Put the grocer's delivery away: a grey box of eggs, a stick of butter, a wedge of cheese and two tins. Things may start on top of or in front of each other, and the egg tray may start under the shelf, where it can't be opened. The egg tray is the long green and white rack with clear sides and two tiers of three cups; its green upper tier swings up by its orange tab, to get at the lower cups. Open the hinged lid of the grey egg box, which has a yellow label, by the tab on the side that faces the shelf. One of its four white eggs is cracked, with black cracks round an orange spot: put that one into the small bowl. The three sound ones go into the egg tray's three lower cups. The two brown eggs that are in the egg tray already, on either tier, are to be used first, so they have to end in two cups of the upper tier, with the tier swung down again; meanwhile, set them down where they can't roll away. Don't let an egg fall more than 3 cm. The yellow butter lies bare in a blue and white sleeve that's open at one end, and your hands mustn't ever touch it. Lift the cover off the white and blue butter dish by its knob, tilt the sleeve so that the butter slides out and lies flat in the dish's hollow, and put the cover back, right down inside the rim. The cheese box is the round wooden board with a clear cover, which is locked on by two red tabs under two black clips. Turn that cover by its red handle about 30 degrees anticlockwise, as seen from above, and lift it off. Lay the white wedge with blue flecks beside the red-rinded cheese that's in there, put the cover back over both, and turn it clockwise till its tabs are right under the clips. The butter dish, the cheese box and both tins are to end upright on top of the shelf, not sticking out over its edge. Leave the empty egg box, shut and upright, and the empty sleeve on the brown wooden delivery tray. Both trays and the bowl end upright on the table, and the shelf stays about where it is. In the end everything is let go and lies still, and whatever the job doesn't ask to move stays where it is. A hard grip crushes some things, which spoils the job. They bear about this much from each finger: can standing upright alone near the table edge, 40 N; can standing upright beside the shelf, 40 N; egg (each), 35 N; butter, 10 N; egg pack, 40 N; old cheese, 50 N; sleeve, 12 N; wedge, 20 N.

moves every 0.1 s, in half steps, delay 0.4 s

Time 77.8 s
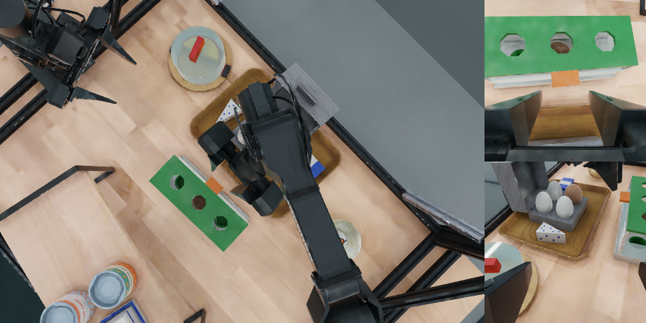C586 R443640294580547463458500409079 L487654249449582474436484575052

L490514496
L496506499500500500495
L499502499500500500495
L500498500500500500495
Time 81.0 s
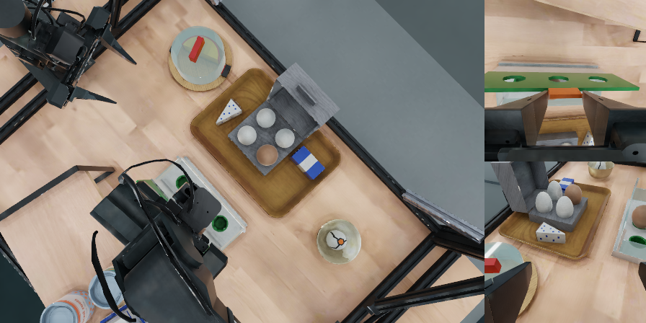C586 R443640294580547463458500409079 L466637228479598507429480568038

L501504499
hold
L501504499
L501504501
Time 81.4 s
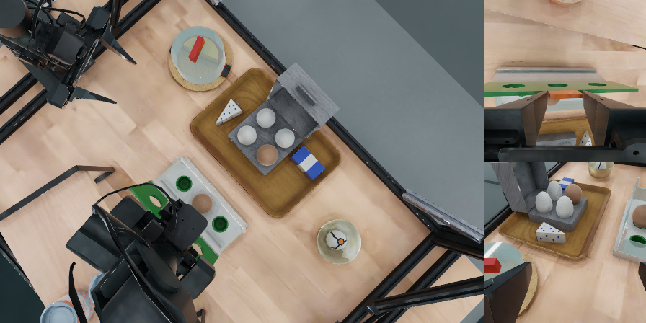C586 R443640294580547463458500409079 L462638225482598512429479567038

L503506500
hold
L500504500499500499516
L500506497499498499516
L500502500500500500511
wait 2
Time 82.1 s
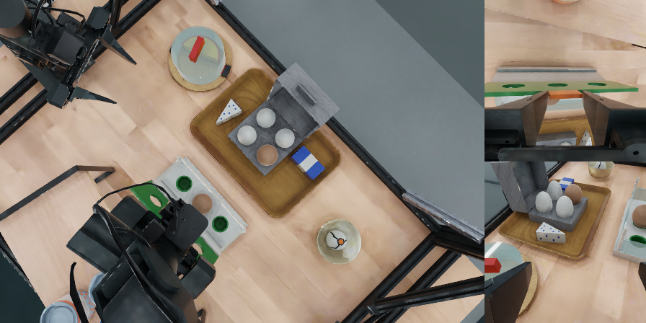C586 R443640294580547463458500409079 L463639225483598512429479567041

hold
hold
L503480497
L507460496
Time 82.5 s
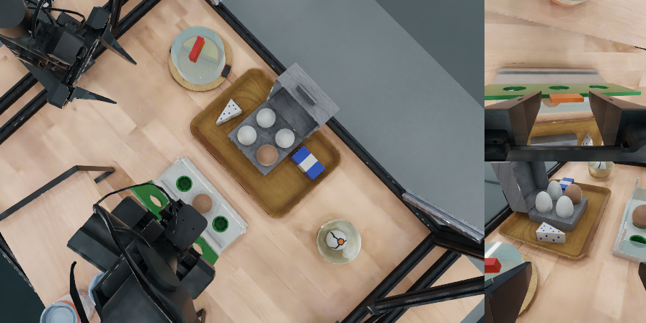C586 R443640294580547463458500409079 L462639224483598511429480567053

L510452499501486501500
L516456499503474500500
L528468517508452497500
L541476527511438497500
L551490540514428494500
L551498542516426493500
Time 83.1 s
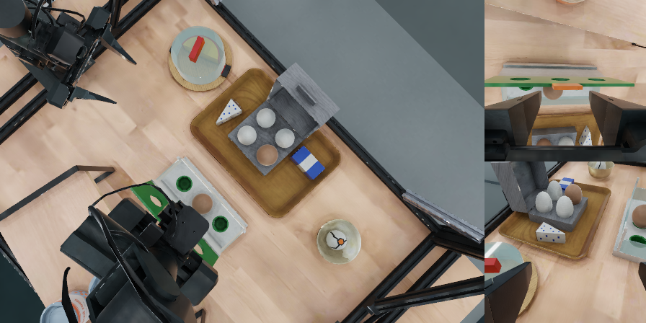C586 R443640294580547463458500409079 L464633224483598511425480563053

L552508544517426489500
L551510545517426489500
L551512545517426486500
L551514545517428483500
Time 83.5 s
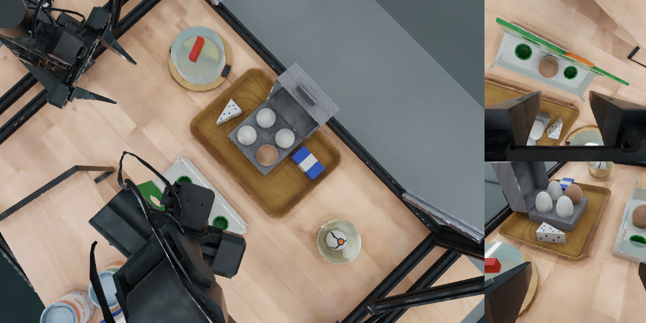C586 R443640294580547463458500409079 L472629229481598509407479531053

L550518547517426480500
L550518544516428479500
L548520545514428477500
L550522547513428476500
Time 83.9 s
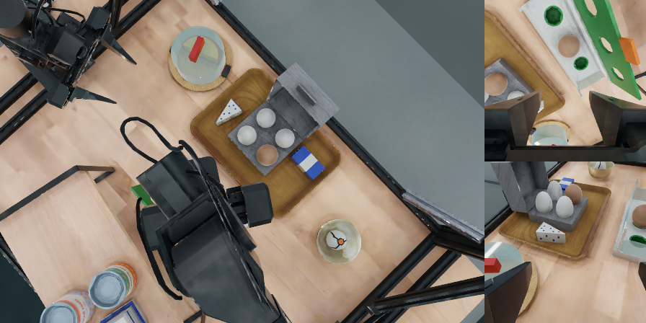C586 R443640294580547463458500409079 L483632239484598510405487472053

L550524547508428475500
L548522545507428473500
L548522545507428473500
L548522545506428475500
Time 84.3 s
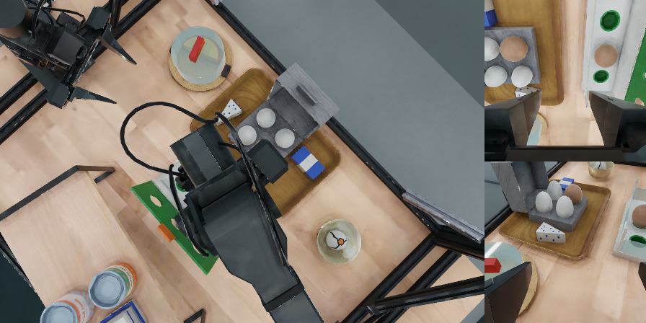C586 R443640294580547463458500409079 L492635246491599512426501433053

L547526544503428475500
L547528544500428475500
L545530542497428475500
L543532542496428476500
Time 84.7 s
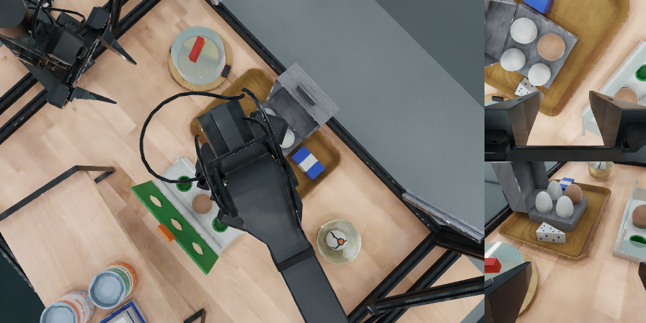C586 R443640294580547463458500409079 L504641256503599514475515404053

L543534542496428479500
L540538540494428480500
L533538530494436483500
L523538523494444486500
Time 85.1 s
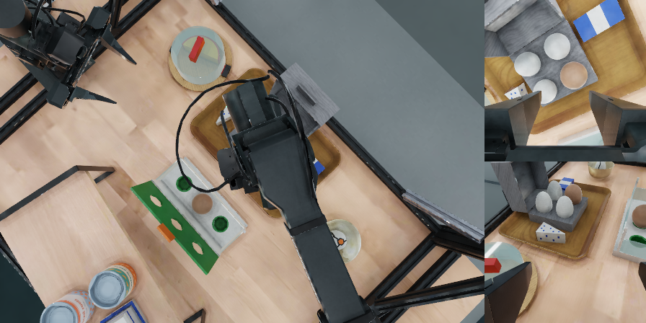C586 R443640294580547463458500409079 L513647265511598516527513405053

L511530514496460490500
L506524506497470494500
L503510503499486499500
hold
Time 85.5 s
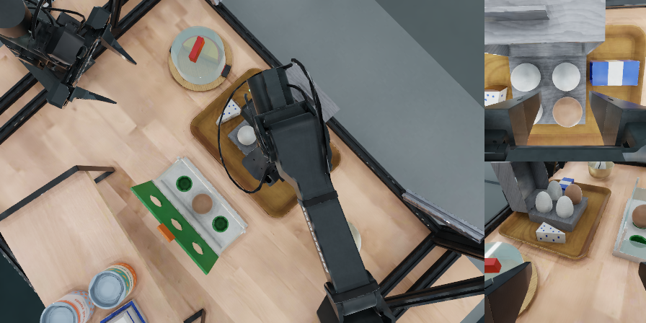C586 R443640294580547463458500409079 L521655272514597517569503428053

L497496503
hold
hold
hold
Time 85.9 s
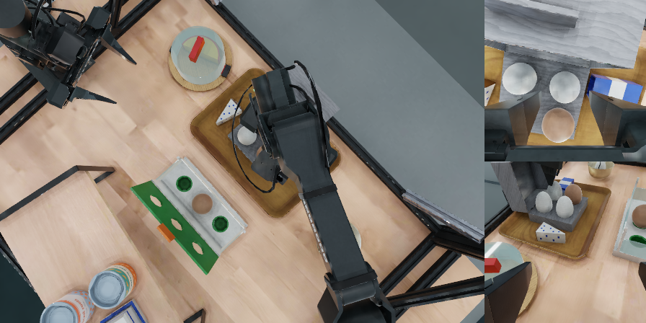C586 R443640294580547463458500409079 L522659273515597518581499441053

hold
hold
L501512501
L501528499
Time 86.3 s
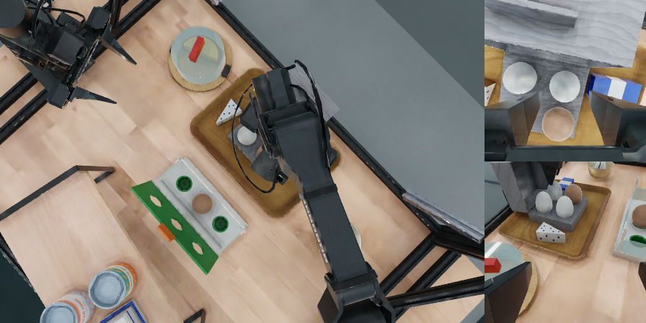C586 R443640294580547463458500409079 L522659273514597518581499441053

L500540500
L499542501
L499534501
L500528500
L499522499
L501518501
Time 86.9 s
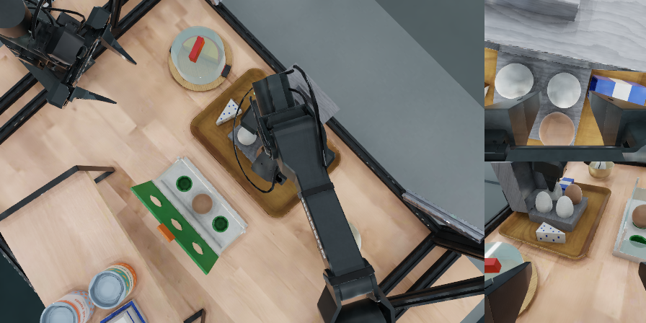C586 R443640294580547463458500409079 L522665273514597518580499441053

L500510500501500499494
L497504500501500499494
L501500501500502500488
L501496501500502500488
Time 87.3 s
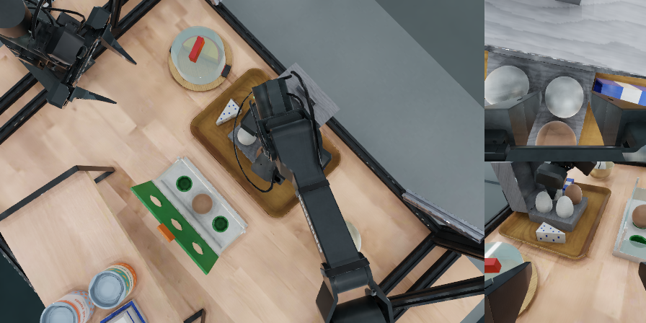C586 R443640294580547463458500409079 L522669273514597518580499441053

L500498500500500500488
L500500500500500500490
L500500500500500500494
L500500500500500500494
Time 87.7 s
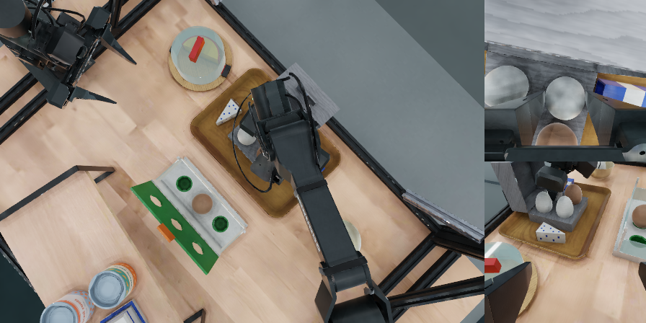C586 R443640294580547463458500409079 L522671273514597518580499440044

L500478500500500500494
L500460497500500500504
L499448499501508501500
L499448499501514501500
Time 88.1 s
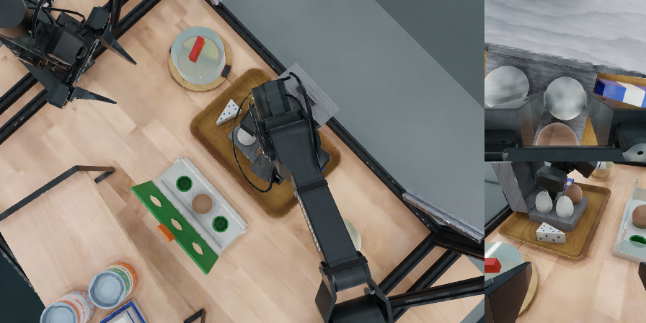C586 R443640294580547463458500409079 L522671273514597518580499440043

L494454492506538503500
L490458484508556506500
L483466475509570508500
L477468469509572508500
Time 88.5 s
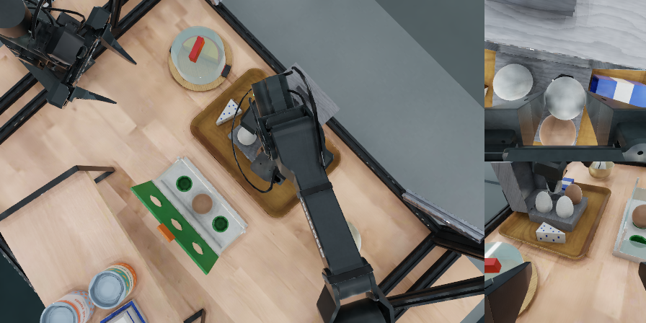C586 R443640294580547463458500409079 L522663273515597518578499438043

L472478463507574510500
L470482462507574513500
L470486459506574514500
L470488459504574516500
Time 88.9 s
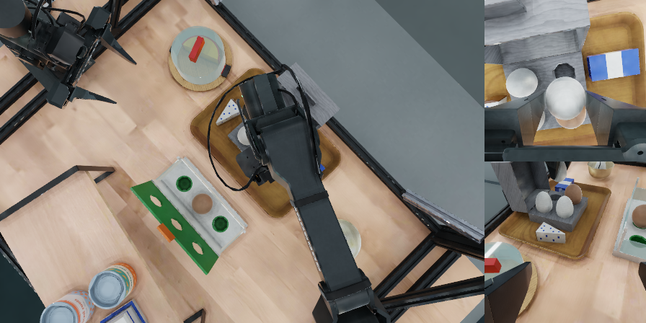C586 R443640294580547463458500409079 L520656269519597516548505413043

L469494458500574517500
L467494456500574517500
L467498456497574517500
L467498456496574516500
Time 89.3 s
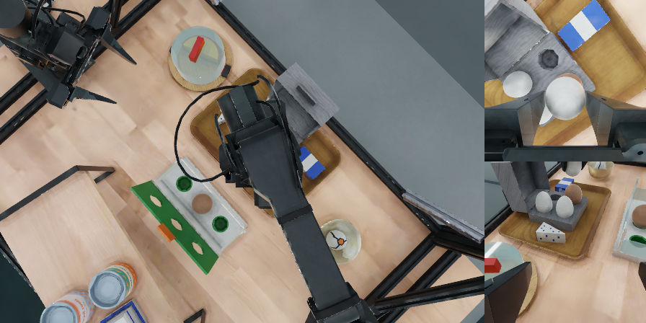C586 R443640294580547463458500409079 L514652261520597511498512401043

L467500456493572516500
L466500458493572516500
L466502458492574514500
L466502458490574513500
